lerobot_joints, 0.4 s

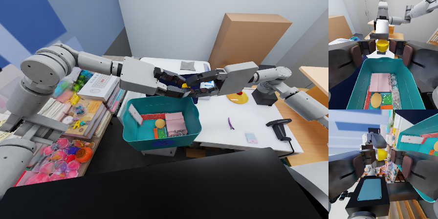R joints -68 24 68 -100 151 72 6, 416 -170 402, 1 99 -10, 0 -10 -99, 57. L joints 16 80 -36 -100 -89 58 8, 413 -164 408, -2 -92 -39, -100 2 0, 38. Torso joints 274. Base. Head -9 54. Camera 62 -10 751, 58 -8 -81, -14 -99 0
{"right_j1.pos": -68.1, "right_j2.pos": 23.9, "right_j3.pos": 68.3, "right_j4.pos": -100.0, "right_j5.pos": 150.7, "right_j6.pos": 72.0, "right_j7.pos": 5.8, "right_grip.pos": 57, "left_j1.pos": 16.0, "left_j2.pos": 80.0, "left_j3.pos": -35.7, "left_j4.pos": -100.1, "left_j5.pos": -88.9, "left_j6.pos": 57.8, "left_j7.pos": 7.9, "left_grip.pos": 38, "t1.pos": 274.2, "forward.pos": 0.0, "left.pos": 0.0, "turn_left.pos": 0.0, "pan.pos": -8.5, "tilt.pos": 54.3}

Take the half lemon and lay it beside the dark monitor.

{"right_j1.pos": -68.4, "right_j2.pos": 26.4, "right_j3.pos": 69.6, "right_j4.pos": -100.6, "right_j5.pos": 148.4, "right_j6.pos": 72.0, "right_j7.pos": 8.0, "right_grip.pos": 41, "left_j1.pos": 15.7, "left_j2.pos": 80.1, "left_j3.pos": -35.9, "left_j4.pos": -99.7, "left_j5.pos": -89.5, "left_j6.pos": 58.0, "left_j7.pos": 8.1, "left_grip.pos": 37, "t1.pos": 274.2, "forward.pos": 0.0, "left.pos": 0.0, "turn_left.pos": 0.0, "pan.pos": -8.5, "tilt.pos": 54.3}
